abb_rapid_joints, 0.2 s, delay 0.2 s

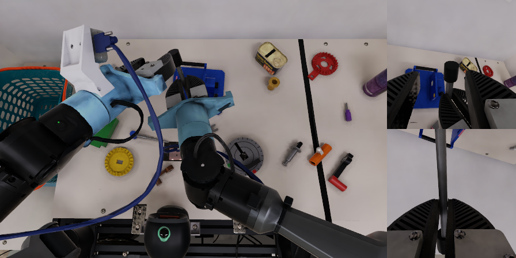R joints 62 89 -67 -68 49 -102, 345 -1 240, 87 15 -48, -26 95 -17, 9. L joints -41 72 -68 21 30 -56, 345 53 317, 78 -42 -46, -19 -86 47, 52. Camera 109 -27 685, 29 1 -96, 1 -100 -1
T_ROB_R: MoveAbsJ [61.6,88.7,-66.6,-68.1,49.4,-101.7], vmax, fine, tool0;
T_ROB_R: g_MoveTo 9.1;
T_ROB_L: MoveAbsJ [-41.0,71.9,-67.6,21.2,29.8,-56.4], vmax, fine, tool0;
T_ROB_L: g_MoveTo 52.2;

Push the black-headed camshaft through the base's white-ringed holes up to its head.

T_ROB_R: MoveAbsJ [63.3,90.3,-66.9,-72.5,52.1,-105.1], vmax, fine, tool0;
T_ROB_R: g_MoveTo 0.0;
T_ROB_L: g_MoveTo 52.0;
